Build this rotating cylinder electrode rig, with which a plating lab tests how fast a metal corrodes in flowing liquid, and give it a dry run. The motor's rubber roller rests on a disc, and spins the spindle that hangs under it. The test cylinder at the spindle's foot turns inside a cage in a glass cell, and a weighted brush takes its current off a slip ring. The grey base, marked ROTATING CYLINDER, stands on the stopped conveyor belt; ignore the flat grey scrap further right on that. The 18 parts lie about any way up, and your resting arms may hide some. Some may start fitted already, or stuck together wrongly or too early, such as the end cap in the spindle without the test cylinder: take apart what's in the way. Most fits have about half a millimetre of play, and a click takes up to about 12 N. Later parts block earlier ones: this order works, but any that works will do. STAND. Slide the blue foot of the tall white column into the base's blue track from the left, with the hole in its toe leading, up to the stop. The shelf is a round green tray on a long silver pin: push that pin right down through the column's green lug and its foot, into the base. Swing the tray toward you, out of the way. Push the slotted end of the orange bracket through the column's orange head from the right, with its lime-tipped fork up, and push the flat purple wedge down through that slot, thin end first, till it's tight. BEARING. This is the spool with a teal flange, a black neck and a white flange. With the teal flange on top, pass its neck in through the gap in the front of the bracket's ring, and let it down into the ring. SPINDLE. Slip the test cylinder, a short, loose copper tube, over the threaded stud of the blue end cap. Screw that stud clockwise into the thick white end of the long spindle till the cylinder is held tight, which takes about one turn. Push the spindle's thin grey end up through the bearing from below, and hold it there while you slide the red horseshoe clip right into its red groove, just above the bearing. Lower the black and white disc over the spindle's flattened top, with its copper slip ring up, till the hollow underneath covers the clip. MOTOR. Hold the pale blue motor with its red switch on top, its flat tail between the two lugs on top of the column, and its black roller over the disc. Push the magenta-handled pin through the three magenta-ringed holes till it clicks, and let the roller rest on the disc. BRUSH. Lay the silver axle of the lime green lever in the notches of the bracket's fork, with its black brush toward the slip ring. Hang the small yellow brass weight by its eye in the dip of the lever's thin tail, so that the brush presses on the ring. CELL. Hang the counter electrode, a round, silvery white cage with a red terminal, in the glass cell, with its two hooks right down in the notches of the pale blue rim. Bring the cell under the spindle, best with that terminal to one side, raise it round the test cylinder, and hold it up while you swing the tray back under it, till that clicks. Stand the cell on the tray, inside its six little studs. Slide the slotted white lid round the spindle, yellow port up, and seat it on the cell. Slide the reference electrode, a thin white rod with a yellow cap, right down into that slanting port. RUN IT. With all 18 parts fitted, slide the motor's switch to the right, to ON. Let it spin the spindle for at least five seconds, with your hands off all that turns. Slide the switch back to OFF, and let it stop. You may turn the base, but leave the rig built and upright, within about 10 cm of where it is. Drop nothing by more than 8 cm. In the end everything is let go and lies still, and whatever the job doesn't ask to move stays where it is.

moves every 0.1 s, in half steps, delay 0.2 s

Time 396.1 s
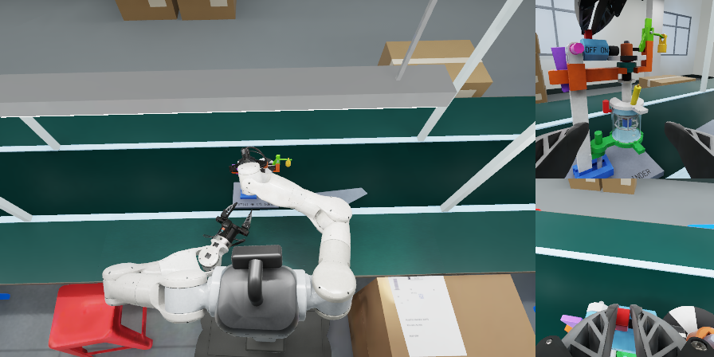C560 R473772429486565575598500518016e553747353 L471797386548506587588500452069e378754300

hold
R503500502
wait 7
R503484481
R508468465
R507454451
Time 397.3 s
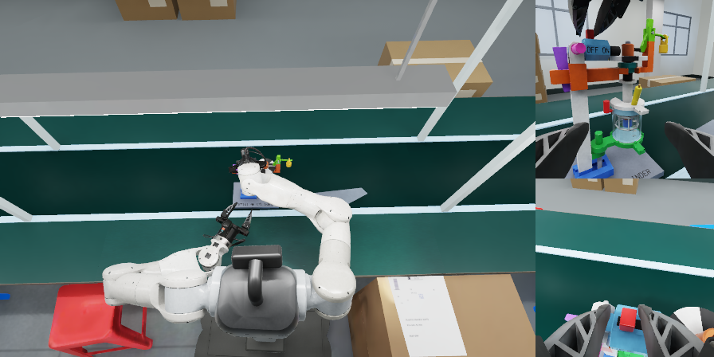C560 R473772428486565575598499519028e554746353 L471797386548506587588500452069e378754300

R509446443
R507444442e527442513
R505446446e539396520
R510454465
R506466476
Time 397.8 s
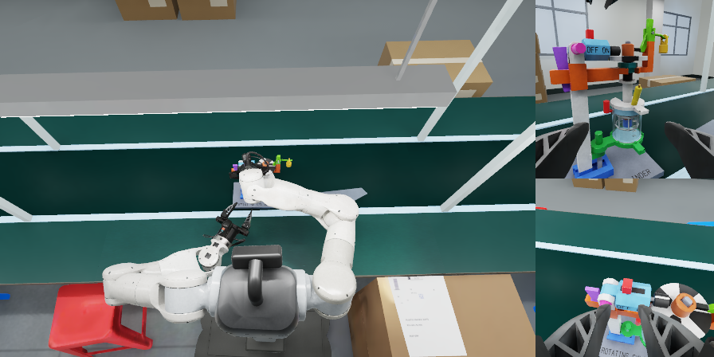C560 R476761413485566574598501519028e558740354 L471797386548506587588500452069e378754300

R502486485e510460503
R502492497e503474502
hold
hold
hold
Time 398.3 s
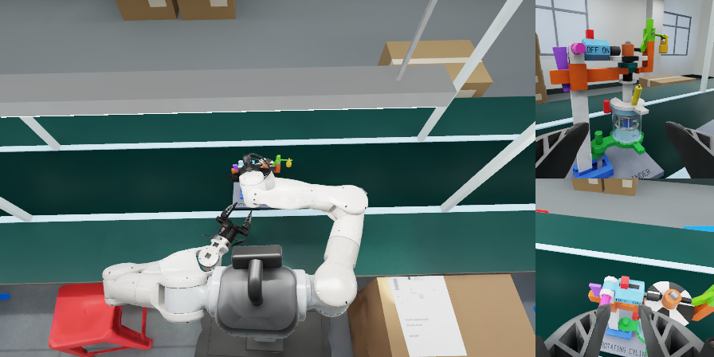C560 R477756410486565575598500519028e562729356 L471797386548506587588500452069e378754300

hold
hold
hold
hold
hold
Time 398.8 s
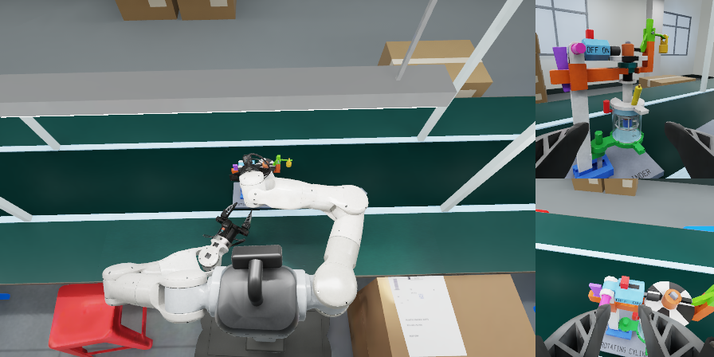C560 R476756410485565575598500519028e562729356 L471797386548506587588500452069e378754300

hold
hold
hold
hold
hold
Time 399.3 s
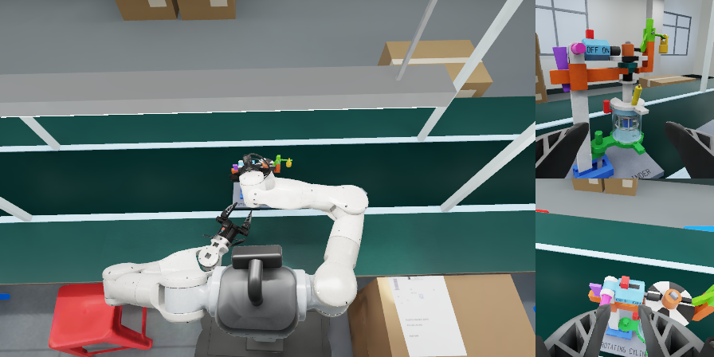C560 R476756410485565575598500519028e562729356 L471797386548506587588500452069e378754300

hold
hold
hold
hold
hold
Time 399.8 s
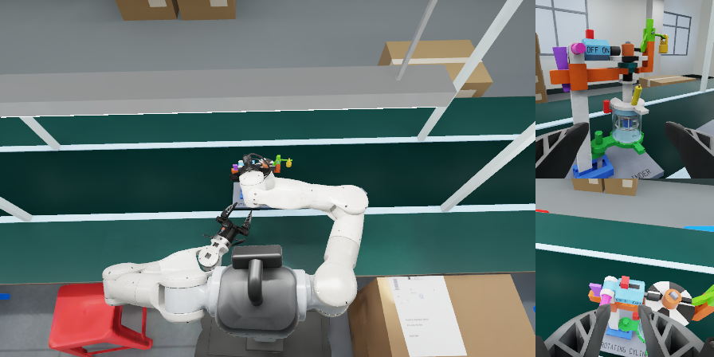C560 R476756410485565575598500519028e562729356 L471797386548506587588500452069e378754300

done
